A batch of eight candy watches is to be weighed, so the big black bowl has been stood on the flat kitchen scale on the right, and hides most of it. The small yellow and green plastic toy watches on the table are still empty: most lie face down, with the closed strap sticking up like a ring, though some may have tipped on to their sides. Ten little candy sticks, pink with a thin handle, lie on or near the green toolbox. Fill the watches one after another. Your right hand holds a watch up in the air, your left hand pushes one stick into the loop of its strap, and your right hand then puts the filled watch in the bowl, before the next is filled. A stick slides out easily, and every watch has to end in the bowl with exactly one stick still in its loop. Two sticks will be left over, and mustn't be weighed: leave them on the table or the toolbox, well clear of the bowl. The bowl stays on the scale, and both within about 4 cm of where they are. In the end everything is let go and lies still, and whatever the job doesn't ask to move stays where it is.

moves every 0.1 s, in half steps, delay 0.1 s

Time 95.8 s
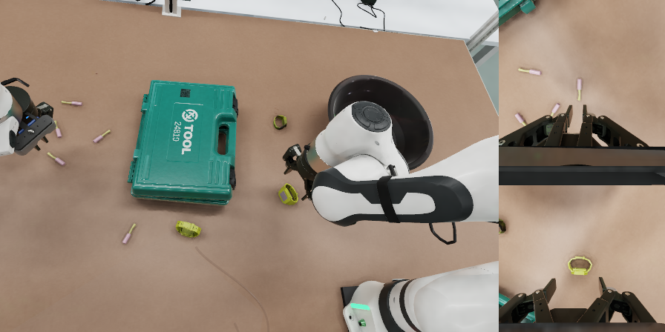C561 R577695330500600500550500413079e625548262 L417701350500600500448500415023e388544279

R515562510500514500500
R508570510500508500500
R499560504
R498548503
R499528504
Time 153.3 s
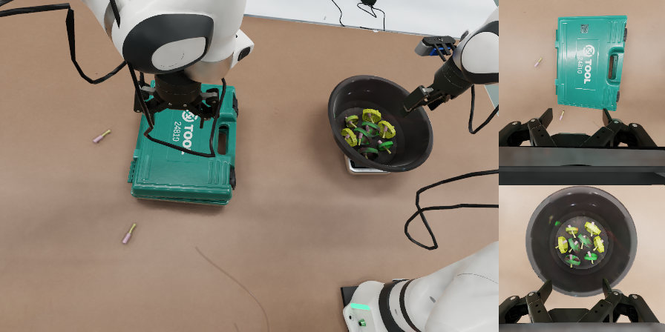C561 R647656370500600501594500533090e651549259 L500649341500600499600500502090e414552278

done
